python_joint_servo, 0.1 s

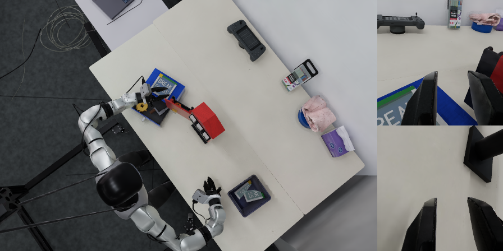R joints -30 -71 30 26 13 -56 50, 275 -178 93, 29 77 -58, 73 22 65, 24. L joints -15 73 -25 5 -79 -16 -17, 359 242 148, 91 -40 -8, -39 -91 15, 25. Camera 229 -99 1504, 9 12 -99, 80 -60 0
right.servo_j([-0.517, -1.235, 0.531, 0.445, 0.227, -0.975, 0.874])
right.gripper.move(0.024)
left.servo_j([-0.264, 1.279, -0.441, 0.092, -1.379, -0.272, -0.301])
left.gripper.move(0.025)

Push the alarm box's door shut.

left.servo_j([-0.429, 1.233, -0.430, 0.302, -1.380, -0.264, -0.578])
left.gripper.move(0.027)
